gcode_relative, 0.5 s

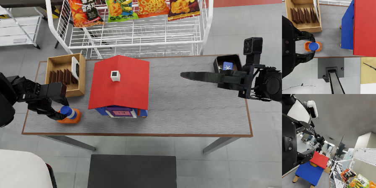R 400 -254 314, 7 97 22, 48 16 -86, 61. L 378 208 92, 0 -16 -99, -100 3 0, 41. Camera 135 -192 839, 37 11 -92, 0 -99 -12

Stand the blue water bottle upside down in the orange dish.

T1 G91 G1 X0.1 Y-0.1 Z-1.6 A-0.3 B0.2 C0.0 S62.3
T2 G91 G1 X0.3 Y-0.3 Z0.4 A-0.1 B0.2 C-0.3 S65.2
